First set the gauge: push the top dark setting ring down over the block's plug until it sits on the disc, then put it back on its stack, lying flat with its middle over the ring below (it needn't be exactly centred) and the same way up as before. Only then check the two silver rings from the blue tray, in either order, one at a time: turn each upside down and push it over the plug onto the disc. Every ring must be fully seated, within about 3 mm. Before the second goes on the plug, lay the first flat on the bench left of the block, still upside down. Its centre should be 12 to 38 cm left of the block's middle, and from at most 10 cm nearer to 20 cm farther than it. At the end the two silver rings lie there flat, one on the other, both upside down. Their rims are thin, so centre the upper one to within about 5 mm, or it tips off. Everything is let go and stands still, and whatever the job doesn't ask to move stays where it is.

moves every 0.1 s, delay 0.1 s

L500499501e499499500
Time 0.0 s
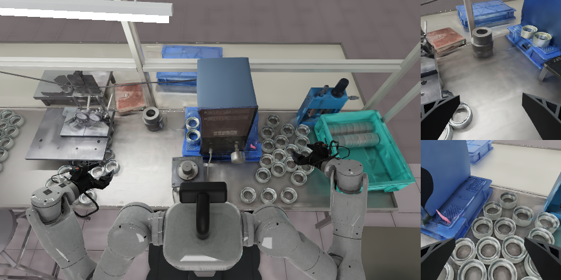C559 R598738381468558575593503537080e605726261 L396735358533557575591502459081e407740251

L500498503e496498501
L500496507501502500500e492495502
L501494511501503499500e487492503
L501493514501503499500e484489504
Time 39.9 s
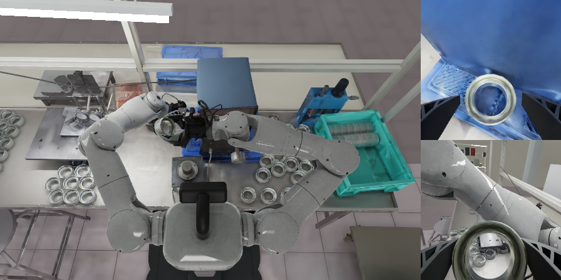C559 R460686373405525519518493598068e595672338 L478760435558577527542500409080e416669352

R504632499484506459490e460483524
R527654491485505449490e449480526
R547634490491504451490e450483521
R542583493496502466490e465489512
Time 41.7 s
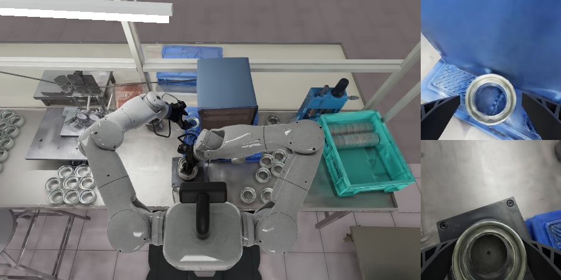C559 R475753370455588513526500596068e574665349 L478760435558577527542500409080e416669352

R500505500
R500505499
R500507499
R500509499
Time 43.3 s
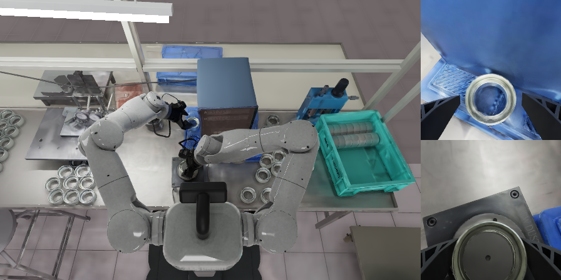C559 R475763370455588513526500596068e573670352 L478760435558577527542500409080e416669352

R500504499
R500504499
R501505499
R501506499
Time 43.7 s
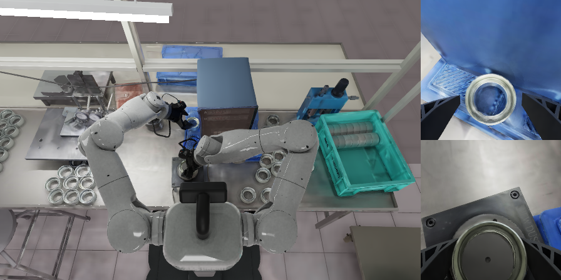C559 R474763370455588513526499596068e573670352 L478760435558577527542500409080e416669352

R502507499
R500500500
R500500500500500500490
hold
hold
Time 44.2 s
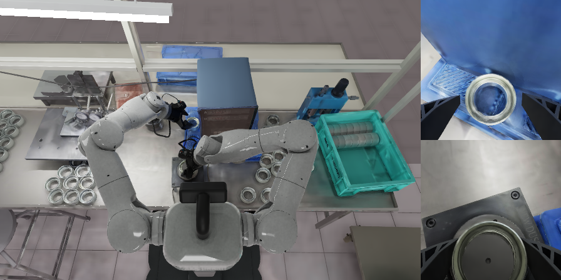C559 R474763370455588513526499597068e573670352 L478760435558577527542500409080e416669352

R500500500
R500499500
R500491500
R500483500
R499473500
R499469500
R491472500
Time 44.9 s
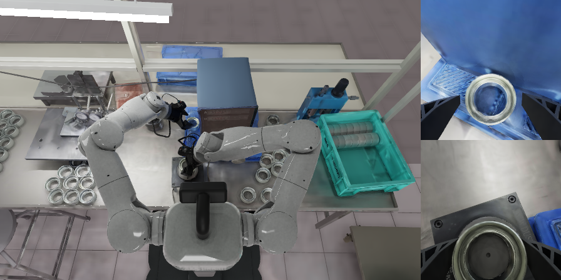C559 R475756370455588513526500596068e573666351 L478760435558577527542500409080e416669352

R483477499
R474479499
R469479500
R480487500e481488499
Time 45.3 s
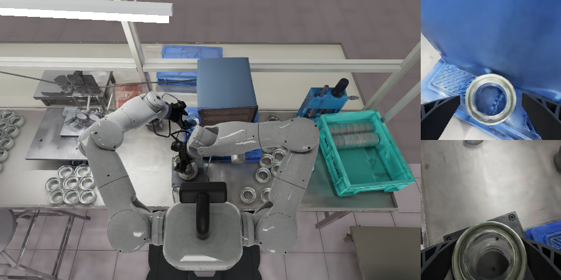C559 R467747370455588513527500596068e569662350 L478760435558577527542500409080e416669352

R494495500e493491497
hold
hold
hold
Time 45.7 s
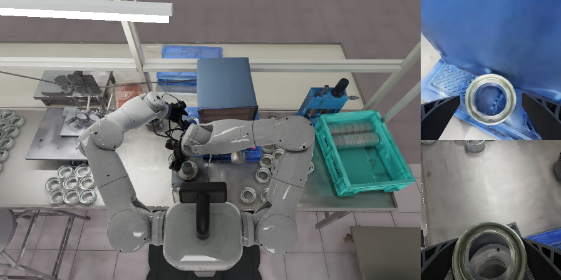C559 R464744370455588513526499596068e564660350 L478760435558577527542500409080e416669352

hold
R496504501e495503503
R485516506500498499490e484514511
R471532510500495499490e469529519
R458545507500494499490e457543523
R449554501499494499490e449554520
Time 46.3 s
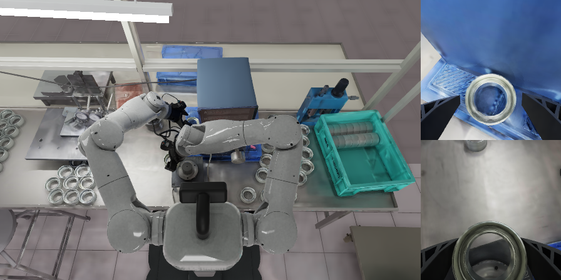C559 R456754374455589512522498598068e556668355 L478760435558577527542500409080e416669352

R443558491499493500490e446560513
R443556482498493501490e448561503
R449548476498495501490e454555496
R459536477498497501490e464542492
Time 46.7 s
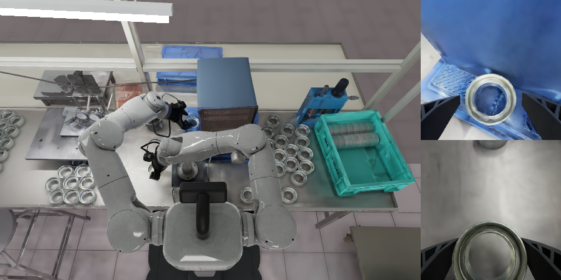C559 R434777371454589507512498599068e537690360 L478760435558577527542500409080e416669352

R474521483e477525493
R489507493e491510497
R497500500
R499499501
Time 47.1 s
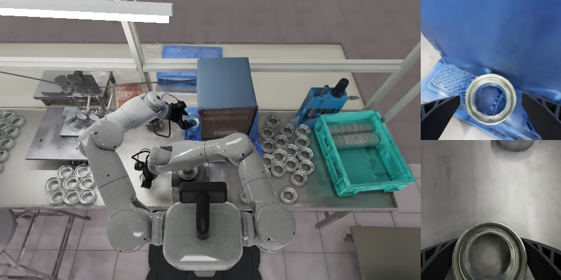C559 R425784366454589504510500600068e528700358 L478760435558577527542500409080e416669352

hold
hold
R499501500 L501506501
L503512502
R500501500 L504512501
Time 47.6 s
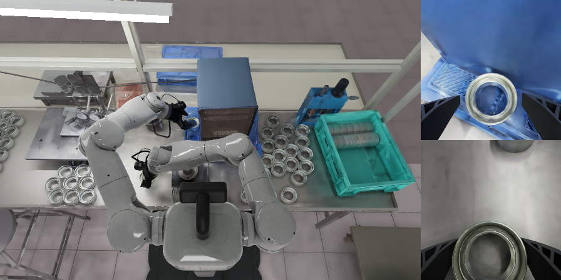C559 R425784366454588505510500599068e528700358 L478761435558577527542500409080e416670352

R500503500 L504511501
R500505500 L504512502
R501504500e497494500 L503509501
R501503500e497493500 L504509501
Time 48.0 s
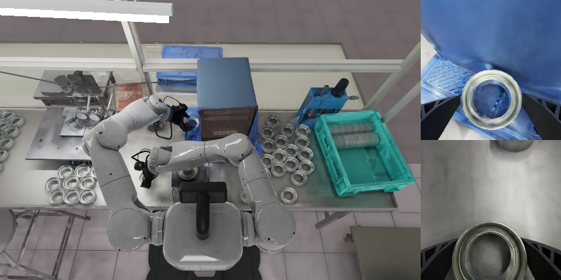C559 R424785366453588505510500599068e528700358 L479766435558577527542500409080e417673354

R501502501 L504510502
R500503500 L504510501
R500503500 L504508501e509502505
R500503500 L503504502e509499504
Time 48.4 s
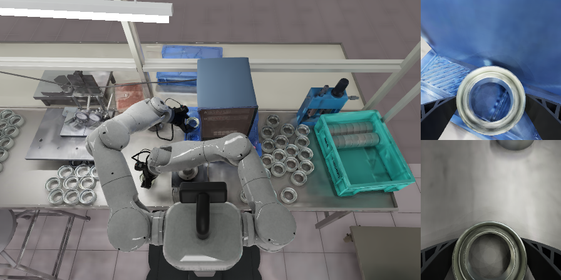C559 R425786366453588505510500599068e527699358 L480770436558577527542500409080e419675355

L501502501
R500501500500499500514 L501499501500500500476
R501501500500499500512 L501499500500501500476
R501501500500500500509 L501500500500501500488
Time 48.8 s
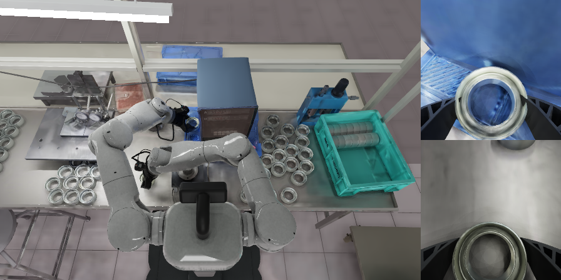C559 R424786366453588504510500600074e527699358 L481770436558577527542500409068e421675356

L501500501500500500490
L501500500500500499490
L500500500500500499490
hold
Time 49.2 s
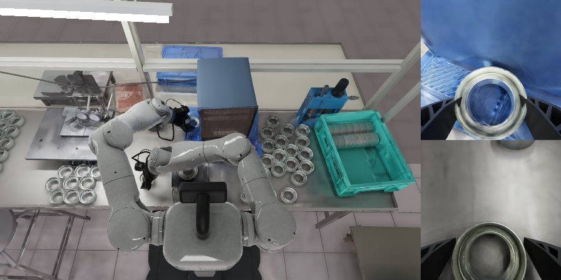C559 R424786366453588505510500600079e527699358 L481770436558577527542500409068e421675356

R500498500 L500498500
R500496500 L500496500
R500490500 L500491500
R500486500 L500487500
R500482501 L499483501
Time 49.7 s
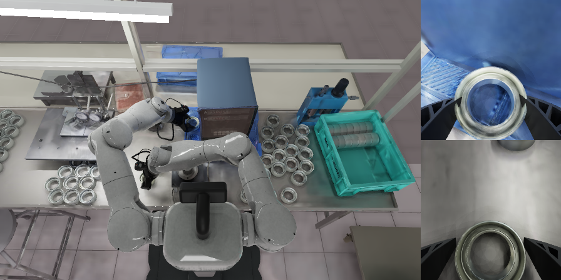C559 R425784366454588504509500600079e527698358 L481769436558577526542500409068e421674355

R501480501e502482501 L497481501e501486496
R502484501501500501500e504484501 L496485499499499498490e499490496
R504490502502500502500 L496491497498500497490
R507488501501500505500 L492490491494498492490
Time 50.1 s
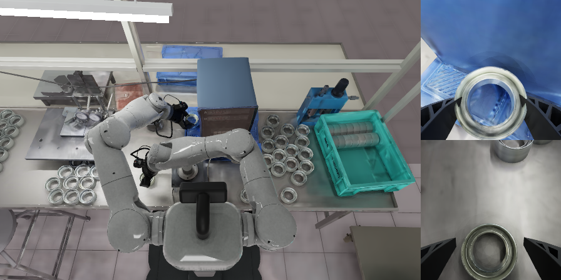C559 R426778366453588505510500600079e530692359 L480763435560576525542498409068e419670354

R509481502501500507500 L487486488492497487490
R512478503501501507500 L484485487491496486490
R512478503501501507500 L484485487491496485490
R512477502502500508500 L484485486490496485490
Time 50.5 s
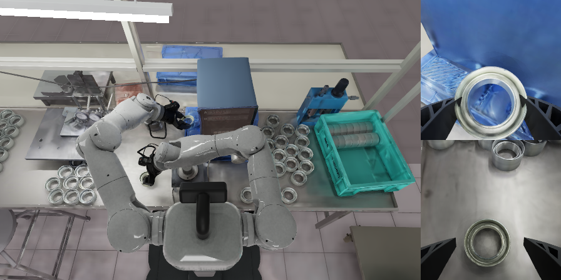C559 R430771366445583506510499599079e539690361 L475758429572567518543478412068e412672351

R512477502502500508500 L483486486490496486490
R512477502501501507500 L484485486491496485490
R512477503502501508500 L484484485490496485490
R512477503502501508500 L483485485490496485490
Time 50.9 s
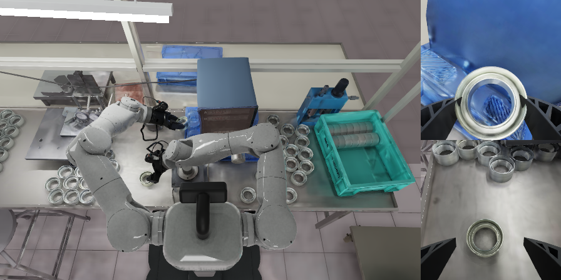C559 R435762367436576509511498599079e550688361 L469751423584553512540456420068e405675347

R513478502501501507500 L484485486491496485490
R512477503502500508500 L485486485490496485490e489506492
R512477503502500508500 L486485485489496485490e490505493
R512477502501501508500 L486487484489497485490
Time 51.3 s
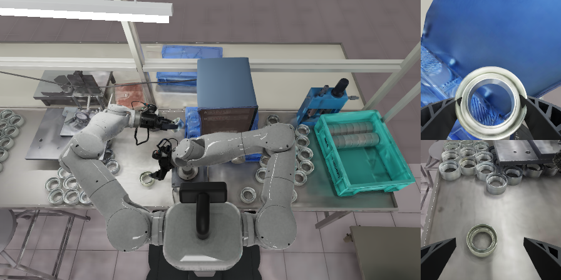C559 R440753368428568511512496599079e562686359 L463745417593536510532436430068e399679344

R512477502502501508500 L487486484489496484490
R513478502502500507500 L487487483489496484490
R512477502501500507500 L489486483489496484490
R512476503502501508500 L489486483489496484490
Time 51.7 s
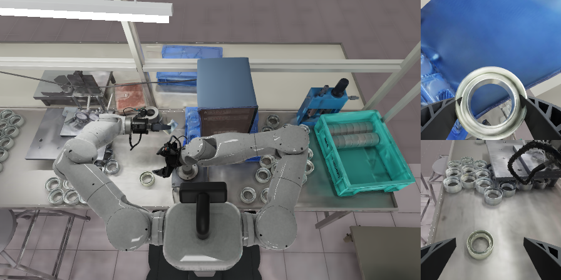C559 R445744368421560513513495599079e572686356 L458739410598516510519419444068e393682340

R512477502502501508500 L488485482489497484490
R513478502501501508500 L488486483489496484490
R512477503502501508500 L488487483489496484490
R512477503502501508500 L488486482489497483490
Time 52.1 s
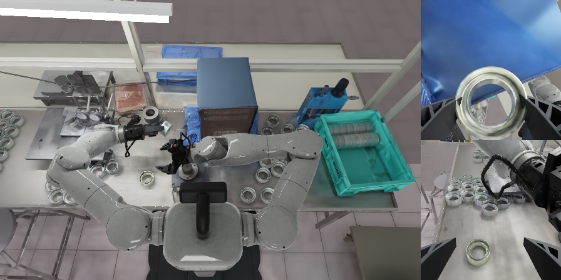C559 R450735369415550516515495599079e582686352 L453732403599495514501409460068e388685334

R512477502502500508500 L488486483489496483490
R508478503502500507500 L488486483488496484490e485509476
R504478504501501506500 L487486482489496484490e485509474
R495478506501501506500 L487485483490496484490
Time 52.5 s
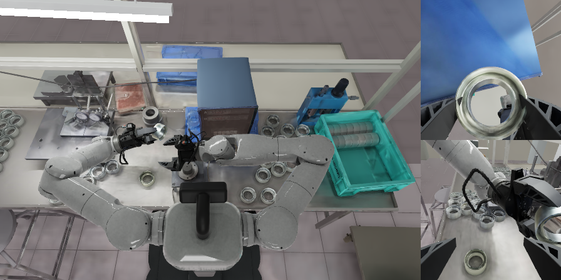C559 R454726369410540517516494599079e588686348 L448727396595476522481405476068e382687326

R488478508502500506500 L488485483489496483490
R485479508502500505500 L488484483489496483490
R485479508501500505500 L487484482489496483490
R484478508501500505500 L487484483490496483490
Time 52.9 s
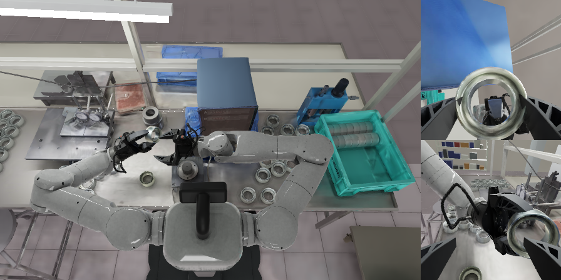C559 R450718372407533518517493598079e587685349 L443721389586460532460409491068e377690316

R484479508501501505500 L487484483489496484490
R484479507501500505500 L488485484489497485490
R485480507501500505500 L487483484491496484490
R489485506501500504500 L491488489494497488490
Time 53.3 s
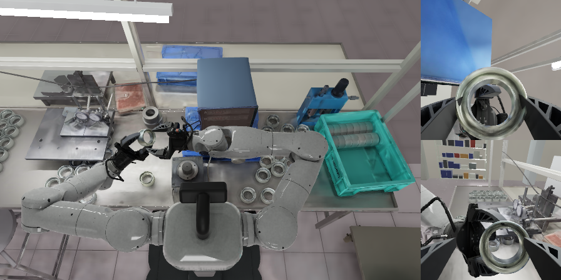C559 R444710376405526519518493598079e583685351 L438715383574449544441419504068e374692302

R493491503 L494491492497498493490
R496496501 L497495496498499497490
R498497500 L498496499
L500498500
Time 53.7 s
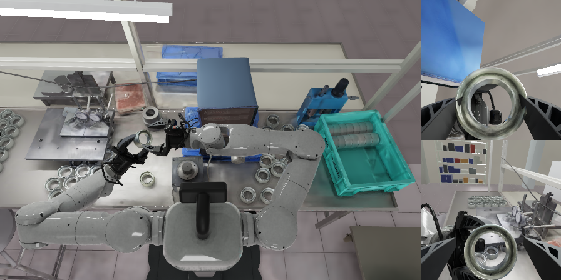C559 R441707377405523519518493598079e581684352 L436713380568445549434425507068e373695294

hold
hold
hold
hold
hold
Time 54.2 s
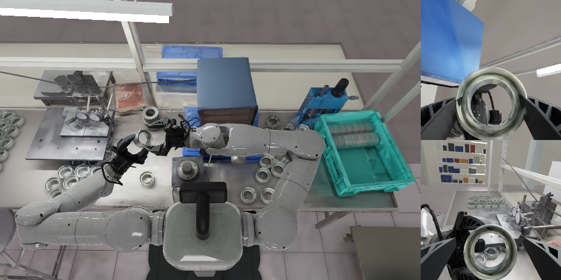C559 R441706377405523519518493598079e581684352 L436713380568445549434425507068e373696293

hold
L504496499
L509493497
L506493497
L506492498
L509491499
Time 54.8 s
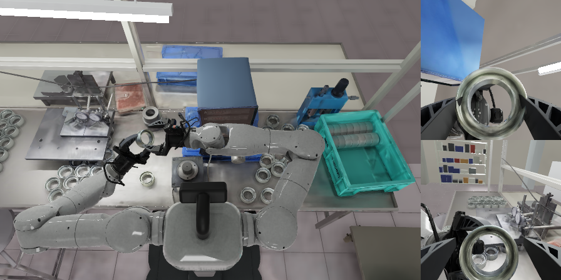C559 R441706377405523519518493598079e581684352 L439711379568445549434425507068e373697290

L506492499
L505493498
L507492498
L506493498
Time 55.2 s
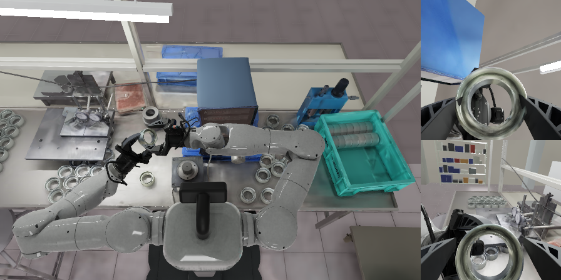C559 R441706377405523519518493598079e581684352 L442708378568445549434425507068e373698287

L503495499
R500500500500500500477 L501498500
R500500500500500500477
R500501500500500500487
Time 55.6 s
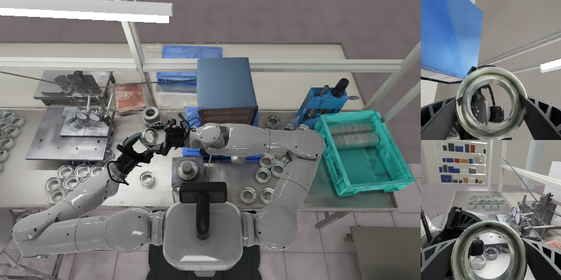C559 R441706377405523519518493598068e581684352 L444706378568445549434425507068e373699286

R500500501500501500489
R500500500500501500489
R500500500500500500489
L500500500500500500514
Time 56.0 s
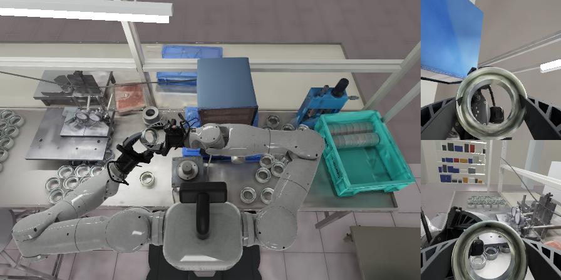C559 R441706377405523520518492598067e580684352 L444706378568445549434425507068e373699286

L500500500500500500514
L500500500500500500509
hold
hold
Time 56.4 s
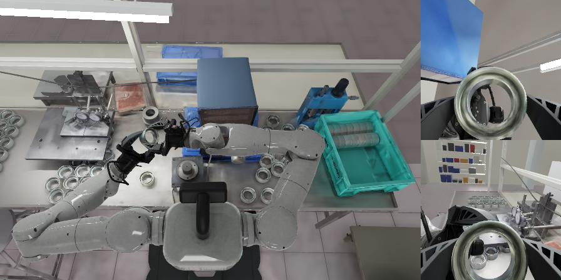C559 R441706377405523519518493598067e581684352 L444706378568445549434425507080e373699285

hold
R503490499 L497495500
R506480498 L495490500
R506470497 L492485500
R506468496 L491483499
R520468495 L483476504506494500500
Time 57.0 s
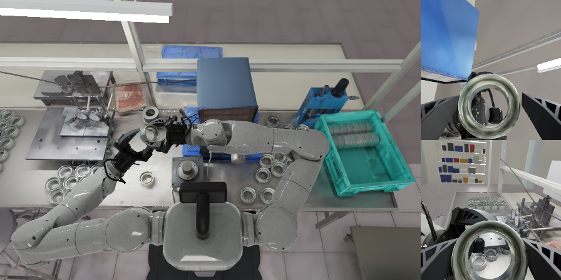C559 R443699376405524519518493598067e583681350 L442701378568445549434425507080e374700281

R535470495 L476470509512488500500
R541471497 L473467511514487501500
R540471497 L473467510514487501500
R523481499 L484480506508492501500
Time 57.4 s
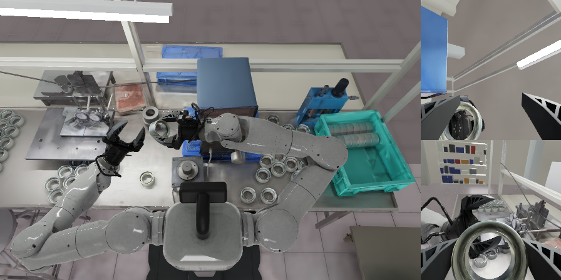C559 R456687373405524519518493598067e593678343 L432689382560437550434426485080e374702278

R507492501 L497494501
hold
hold
hold
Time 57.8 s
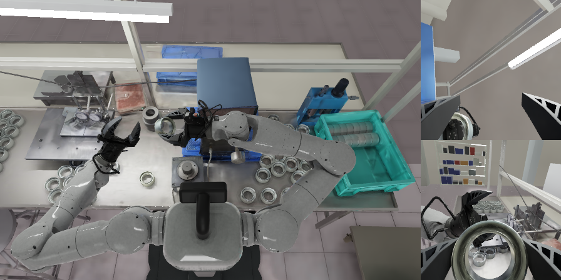C559 R460684373405524520518493598067e596677339 L430686383558435549435427479080e374703278

R498515500497501496490e496498503
R494557501491502484490e485493511
R496607498486504468490e471487519
R512634494486505458490e461483523
R532632489489504455490e458482520
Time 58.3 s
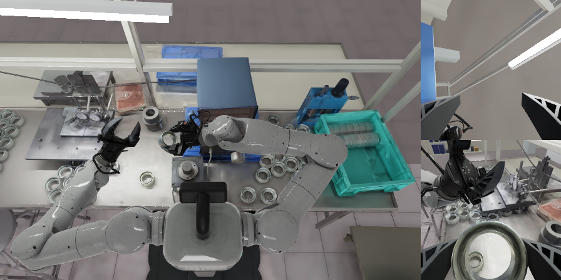C559 R460715373419555518523501597067e589674344 L430686383558435549436426479080e374703278

R545608491493503459490e462484515
R536565495497501473490e474489509
R515524500499500489490e489495503
R503504502
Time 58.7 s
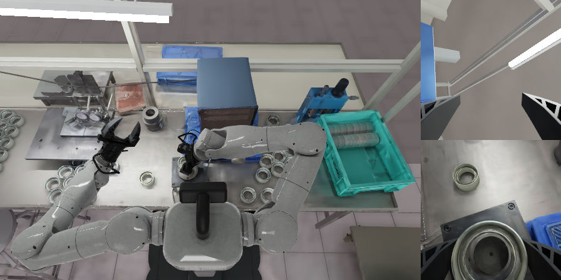C559 R474751369454588512526500596067e577669350 L430686383558435549436426479080e374703278

hold
hold
hold
R500504500
R500507500
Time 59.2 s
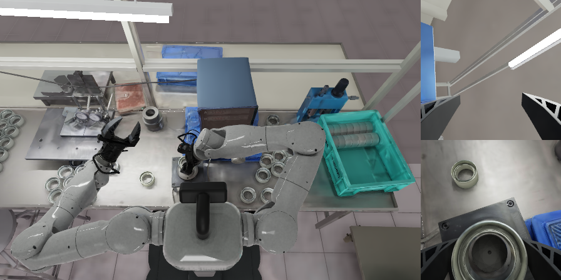C559 R475752370455588512526500596067e576669350 L430686383558435549436426479080e374703278

R500507500
R501506500
R500505500e496493499
R500506500e495492499
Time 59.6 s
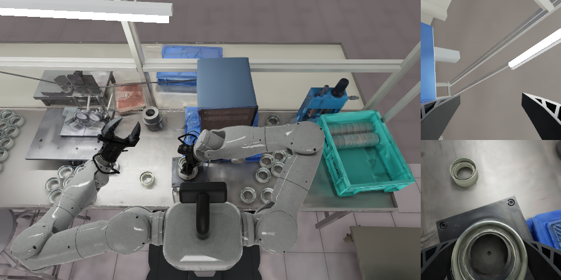C559 R474754370455588512526500596067e576669351 L430686383558435549436426479080e374703278

R501507500
R501509500
R501510499
R501511500
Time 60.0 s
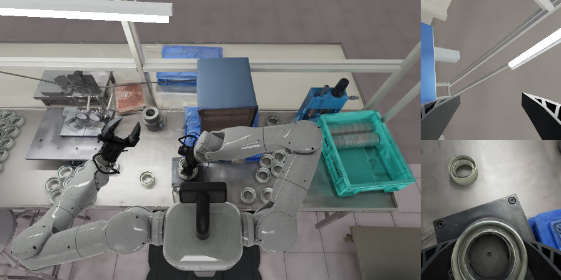C559 R475757370455588512526500596067e575668351 L430686383558435549436426479080e374703278

R500507500
R500507500
R500509500
R501507499
